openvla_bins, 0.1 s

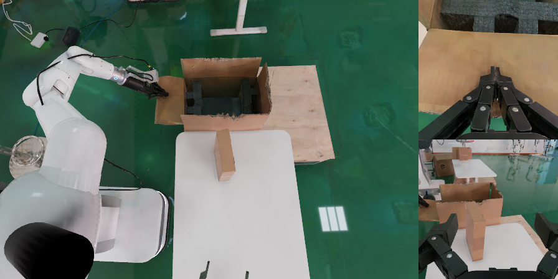R 48 320 586, 23 -89 39, 97 20 -12, 95. L -216 -224 1143, 64 16 75, 12 94 -31, 0. Camera 1122, 0 -31 -95

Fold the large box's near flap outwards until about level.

128 128 128 128 128 128 255 129 130 135 129 129 127 0
